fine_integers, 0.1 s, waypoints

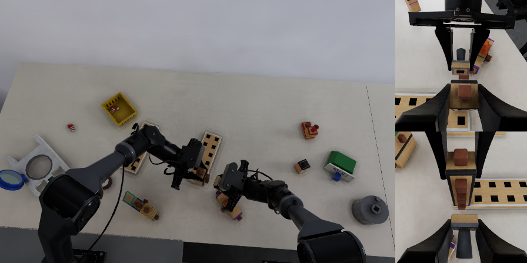R 274 -103 63, 22 66 -72, 95 -32 0, 31. L 291 -38 103, -22 -68 -70, -95 30 0, 31. Camera 71 -36 966, 39 2 -92, 6 -100 0
27368,-10269,6309,-20856,-14986,-8357,3065,29082,-3768,10338,14383,-19611,6030,3117

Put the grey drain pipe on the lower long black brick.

27120,-9754,6502,-20643,-15186,-8287,0,28964,-3803,10152,14505,-19586,6046,0
